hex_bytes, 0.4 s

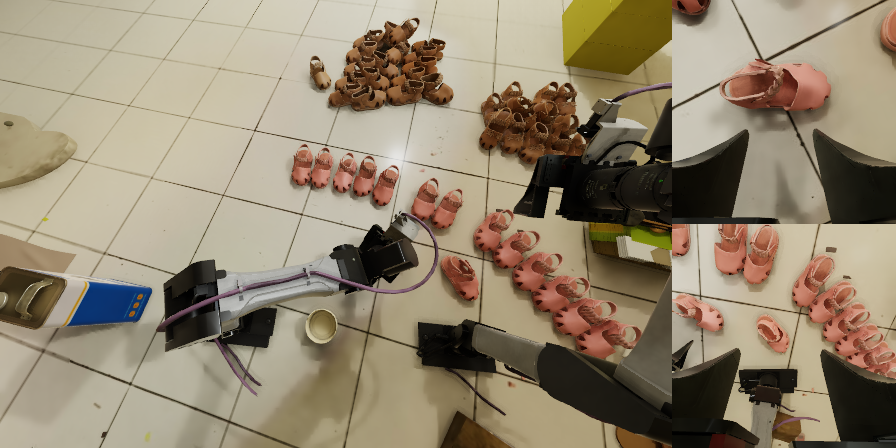R 382 414 177, 7 89 46, 99 -2 -11, 87. L 106 632 138, 44 75 49, 75 -1 -66, 68. Camera 728, -4 94 34, 100 4 0

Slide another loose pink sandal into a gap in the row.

80080080080080080000073881296B7F78027F635B
